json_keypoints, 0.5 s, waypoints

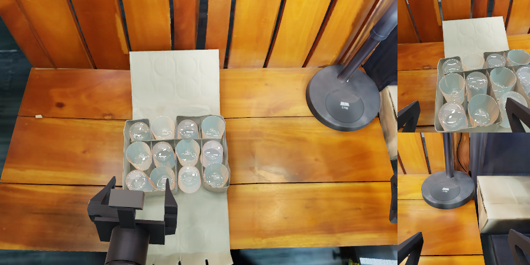R 441 -246 134, 93 -1 -37, -1 -100 1, 89. L 443 248 140, 91 -5 -40, -7 -100 -5, 89. Camera 327 155 693, 36 -2 -93, -2 -100 1
{"right": {"points": [329.3, -245.4, 178.8, 440.9, -191.6, 133.7, 440.4, -300.8, 134.3]}, "left": {"points": [333.0, 253.6, 188.0, 438.6, 193.6, 136.9, 446.7, 302.0, 142.2]}}

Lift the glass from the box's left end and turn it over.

{"right": {"points": [329.3, -246.4, 176.8, 440.9, -192.6, 131.7, 440.4, -301.8, 132.3]}, "left": {"points": [349.1, 281.7, 203.3, 430.6, 214.0, 131.0, 466.3, 294.4, 152.6]}}
